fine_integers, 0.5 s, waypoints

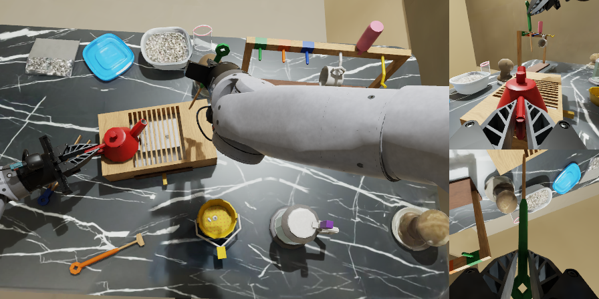R 517 7 284, 73 22 -64, 7 92 39, 10. L 387 275 116, 52 -84 -14, -85 -53 0, 9. Camera 164 3 854, 30 -3 -95, 3 -100 4
51670,713,28421,2886,22896,4341,1019,38665,27455,11615,17324,-9654,15116,902

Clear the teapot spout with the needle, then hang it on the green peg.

53546,-5925,27536,1272,21244,1015,0,38627,27455,11529,17391,-9502,15089,0
